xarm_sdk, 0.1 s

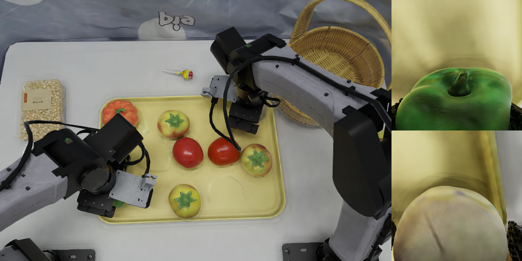R 338 -154 36, 7 -19 -98, 93 -34 13, 93. L 158 161 52, -1 1 -100, -97 25 1, 77. Camera 55 -7 721, 32 -2 -95, -3 -100 1
right.set_servo_cartesian([338.0, -153.8, 36.4, 172.4, 9.1, 68.5])
right.set_gripper_position(845)
left.set_servo_cartesian([158.2, 160.7, 52.3, 179.2, 0.4, -104.5])
left.set_gripper_position(699)

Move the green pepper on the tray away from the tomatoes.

right.set_servo_cartesian([338.1, -153.7, 36.5, 172.5, 9.0, 68.6])
right.set_gripper_position(846)
left.set_servo_cartesian([163.7, 152.6, 33.5, 180.2, 0.1, -104.5])
left.set_gripper_position(646)
